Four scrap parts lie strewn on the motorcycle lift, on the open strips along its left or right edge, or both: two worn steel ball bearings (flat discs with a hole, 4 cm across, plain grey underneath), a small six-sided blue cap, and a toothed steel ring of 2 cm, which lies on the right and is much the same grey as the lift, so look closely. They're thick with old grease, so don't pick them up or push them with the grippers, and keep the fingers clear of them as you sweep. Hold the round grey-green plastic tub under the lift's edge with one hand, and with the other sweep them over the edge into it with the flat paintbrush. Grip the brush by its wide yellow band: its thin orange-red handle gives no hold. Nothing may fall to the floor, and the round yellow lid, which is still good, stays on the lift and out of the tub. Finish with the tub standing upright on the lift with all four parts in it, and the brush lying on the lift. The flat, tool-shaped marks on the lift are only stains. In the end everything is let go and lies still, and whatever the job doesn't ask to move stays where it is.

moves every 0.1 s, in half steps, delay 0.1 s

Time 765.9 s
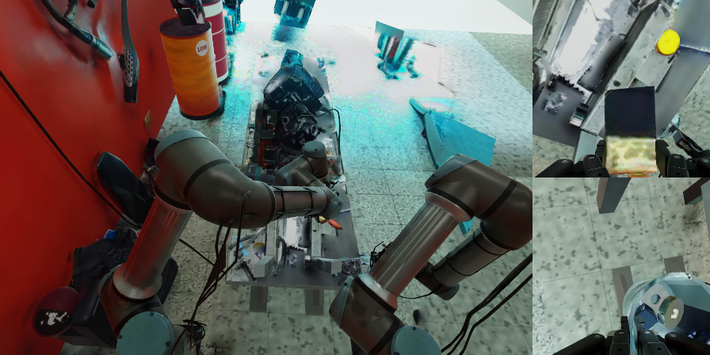C549 R634799377478597503405478522008 L568730396524594476589488543053

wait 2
L483514509502502502490
L443544536513504504490
L384584570528510508490
L312626602543514515490
L332610589537514514490
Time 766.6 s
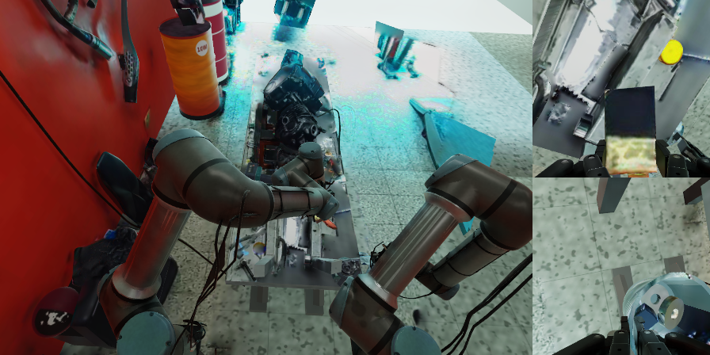C549 R634799377478597503405478522008 L560736401522596482591486540053

L281626599546516521490
L332592573533512517490
L282602577540514524490
L243602575544516531490
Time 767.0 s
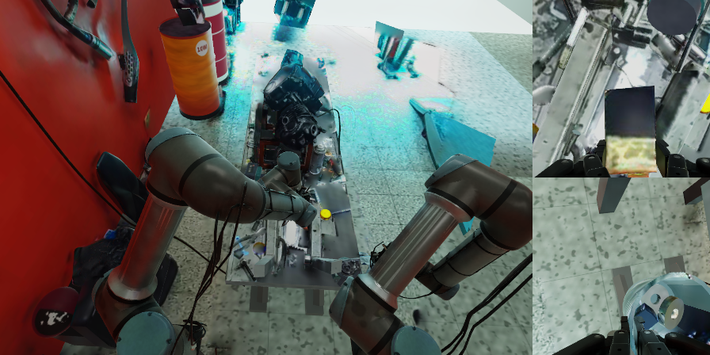C549 R634799377478597503405478522008 L540748411516599497593486533053

L285580558535514527490
L267574549536514531490
L281558535532512531490
L313546523527510528490
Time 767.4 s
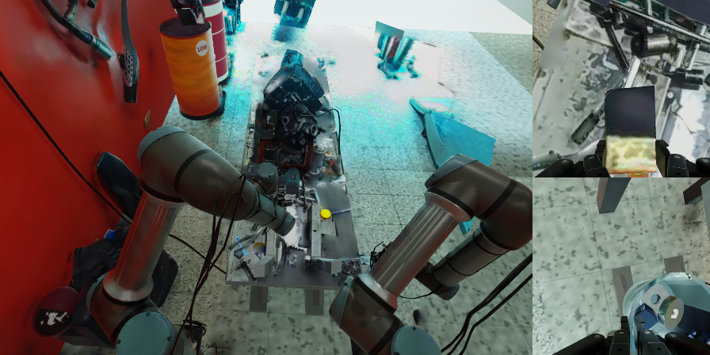C549 R634799377478597503405478522008 L513758419505599512596492526053

L365532514519508519490
L414518506510504512490
L454510502505502507490
L476506500
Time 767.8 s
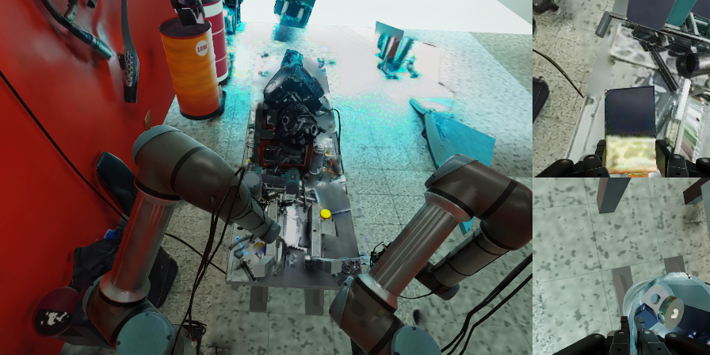C549 R634799377478597503405478522008 L495762421496598521598499522053

L488504500
L494504499
L496504499
L498504498
